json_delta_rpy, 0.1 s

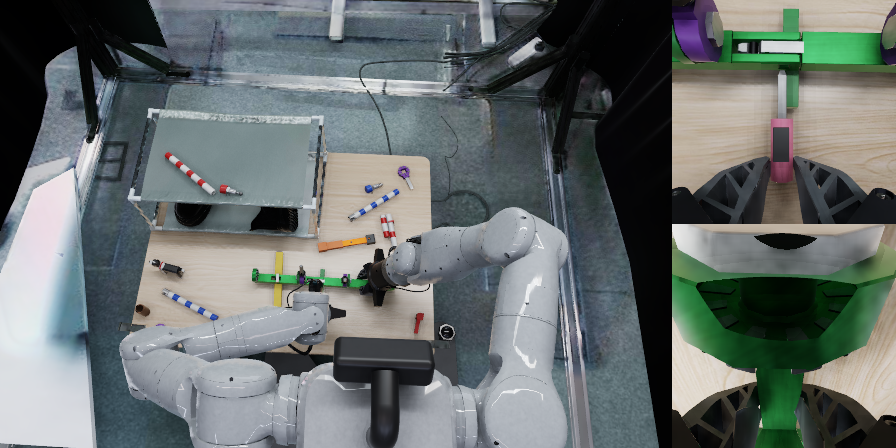R 339 12 25, 1 48 -88, -100 2 0, 22. L 260 118 30, 27 -1 -96, 0 -100 1, 14. Camera -23 53 1304, 38 2 -92, 5 -100 0

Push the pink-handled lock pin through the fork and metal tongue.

{"right": {"grip": 0.12}, "left": {"position": {"x": 2.9, "y": -0.4, "z": -0.1}, "grip": 0.00}}
